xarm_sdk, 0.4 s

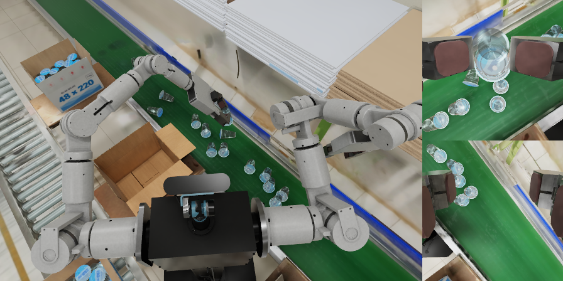R 260 -511 439, 30 -1 -95, -3 -100 0, 101. L 576 -143 338, 11 -58 -81, -99 -9 -7, 8. Camera -196 -26 1313, 54 -2 -84, -7 -100 -2
right.set_servo_cartesian([260.4, -510.7, 439.4, 179.8, -17.7, -1.7])
right.set_gripper_position(850)
left.set_servo_cartesian([576.0, -143.5, 337.9, -175.3, -35.8, -87.6])
left.set_gripper_position(64)

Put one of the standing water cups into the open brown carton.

right.set_servo_cartesian([260.3, -510.9, 439.3, 179.9, -17.7, -1.8])
left.set_servo_cartesian([554.6, -102.1, 329.7, -175.3, -32.9, -92.7])
left.set_gripper_position(4)
